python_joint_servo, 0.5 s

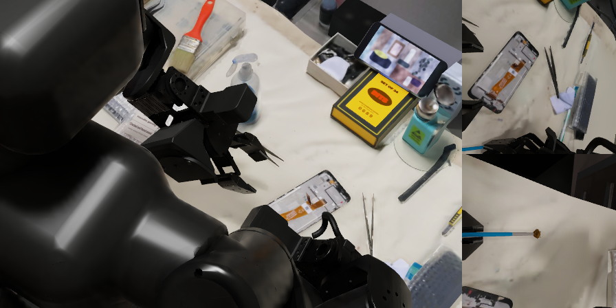R joints 53 -49 -5 -142 14 21 62, 160 -186 20, 0 57 -82, 100 1 0, 4. L joints -30 27 -58 -133 46 75 -1, 278 -108 91, 13 -69 -71, -98 -18 0, 54. Camera -123 -300 952, 42 24 -87, 50 -86 0
right.servo_j([0.925, -0.854, -0.081, -2.477, 0.239, 0.374, 1.075])
right.gripper.move(0.004)
left.servo_j([-0.526, 0.466, -1.020, -2.313, 0.811, 1.301, -0.014])
left.gripper.move(0.054)

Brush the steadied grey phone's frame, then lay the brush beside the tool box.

right.servo_j([0.828, -0.968, -0.107, -2.648, 0.306, 0.706, 1.205])
right.gripper.move(0.000)
left.servo_j([-0.530, 0.367, -1.182, -2.102, 0.669, 1.133, -0.033])
left.gripper.move(0.000)
